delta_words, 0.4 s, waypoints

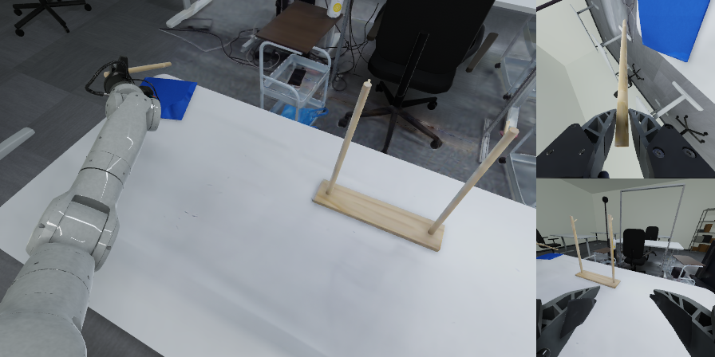R 465 534 54, 7 26 96, 100 2 -7, 79. L -430 570 779, -51 20 84, -36 84 -41, 15. Camera 787, 0 81 59, 100 0 0

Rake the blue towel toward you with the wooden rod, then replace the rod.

L right 16 away 1 tipnear 3 ccw 3 close 15
